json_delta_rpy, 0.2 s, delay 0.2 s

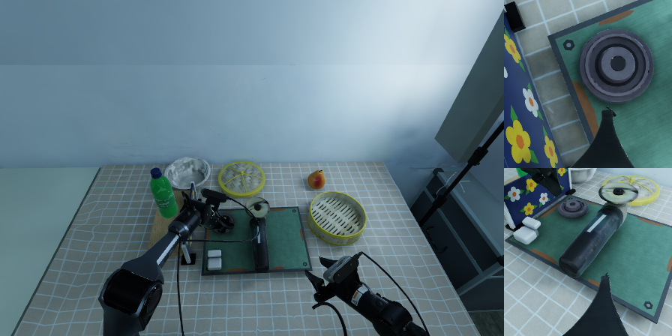R 209 -158 205, 75 51 -43, 56 -83 1, 54. L 413 135 128, 40 -15 -90, -38 -93 -1, 55. Camera -109 44 925, 70 -4 -71, -4 -100 1

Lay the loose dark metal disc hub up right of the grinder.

{"right": {"grip": 0.56}, "left": {"position": {"x": 7.2, "y": -1.4, "z": -1.1}, "rotation": {"roll": 0.2, "pitch": 1.4, "yaw": 0.2}, "grip": 0.55}}
